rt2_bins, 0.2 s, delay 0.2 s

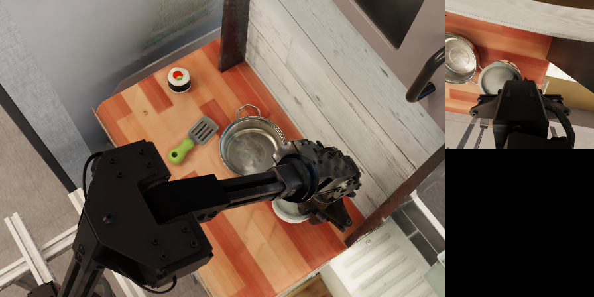R 326 -11 82, 0 0 -100, 24 -97 0, 10. Camera 115 -129 848, 19 31 -93, 85 -52 0

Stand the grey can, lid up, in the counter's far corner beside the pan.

0 129 127 121 127 128 109 255
